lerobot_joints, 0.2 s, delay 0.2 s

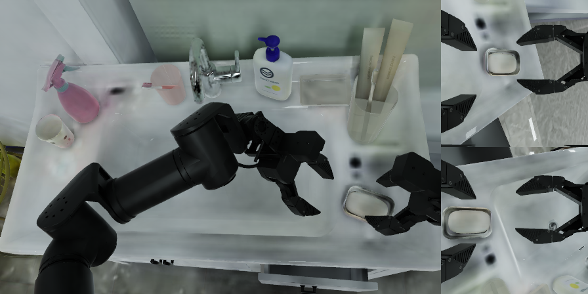R joints -25 -80 30 -140 -58 60 26, 345 -195 83, 16 44 -89, 93 -36 -1, 77. L joints -59 29 -69 -101 16 37 -67, 362 -89 70, -25 -60 -76, -92 39 0, 76. Camera 148 6 869, 37 15 -92, 5 -99 -14
{"right_j1.pos": -25.1, "right_j2.pos": -80.1, "right_j3.pos": 29.7, "right_j4.pos": -139.9, "right_j5.pos": -58.3, "right_j6.pos": 59.7, "right_j7.pos": 26.2, "right_grip.pos": 72, "left_j1.pos": -58.6, "left_j2.pos": 29.0, "left_j3.pos": -68.6, "left_j4.pos": -101.1, "left_j5.pos": 16.1, "left_j6.pos": 36.9, "left_j7.pos": -66.5, "left_grip.pos": 71}

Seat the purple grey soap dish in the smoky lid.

{"right_j1.pos": -27.0, "right_j2.pos": -80.6, "right_j3.pos": 27.8, "right_j4.pos": -140.8, "right_j5.pos": -60.7, "right_j6.pos": 61.6, "right_j7.pos": 26.7, "right_grip.pos": 72, "left_j1.pos": -58.6, "left_j2.pos": 29.0, "left_j3.pos": -68.6, "left_j4.pos": -101.1, "left_j5.pos": 16.1, "left_j6.pos": 36.9, "left_j7.pos": -66.5, "left_grip.pos": 71}
